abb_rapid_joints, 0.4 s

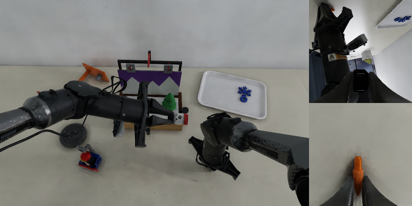R joints 25 114 -61 -7 47 75, 290 -191 14, -8 -14 -99, -70 -70 16, 10. L joints -25 109 -72 -80 51 -54, 349 -41 203, 11 -88 -46, 98 1 22, 18. Camera 91 -20 628, 58 2 -81, 4 -100 0
T_ROB_R: MoveAbsJ [24.9,114.4,-60.9,-7.0,47.2,74.7], vmax, fine, tool0;
T_ROB_R: g_MoveTo 9.8;
T_ROB_L: MoveAbsJ [-25.3,109.4,-72.1,-79.7,50.7,-53.9], vmax, fine, tool0;
T_ROB_L: g_MoveTo 18.0;

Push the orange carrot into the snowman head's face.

T_ROB_R: MoveAbsJ [24.9,113.5,-61.4,-7.1,48.9,74.5], vmax, fine, tool0;
T_ROB_R: g_MoveTo 2.8;
T_ROB_L: MoveAbsJ [-25.4,105.5,-70.1,-72.0,44.3,-39.6], vmax, fine, tool0;
T_ROB_L: g_MoveTo 12.1;
